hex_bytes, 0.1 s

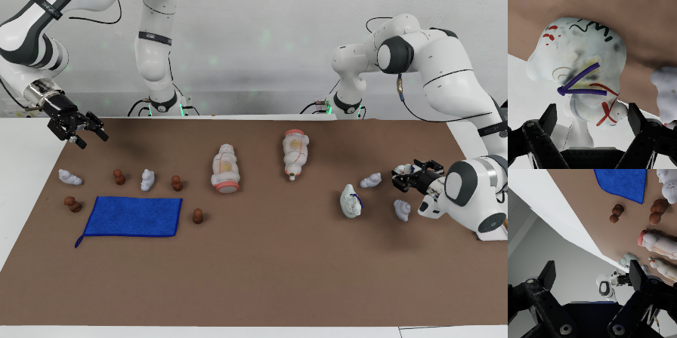R -449 634 559, 72 46 -52, 25 53 81, 84. L 534 788 598, -14 49 86, -88 33 -33, 81. Camera 875, 1 80 60, 100 -2 0

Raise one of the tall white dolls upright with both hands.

7CA8678757E17E879E08D7F77FF7FD800800800142
